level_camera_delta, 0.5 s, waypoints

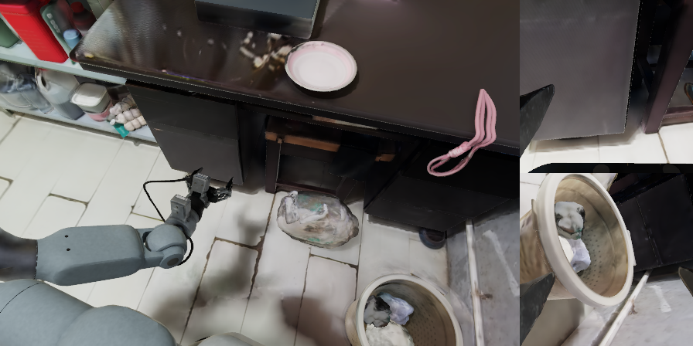R 407 805 -187, 3 38 92, 40 -85 34, 100. L -129 788 430, 31 37 88, 94 0 -33, 101. Camera 1195, 0 88 48, 100 0 0

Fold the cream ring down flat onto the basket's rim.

done
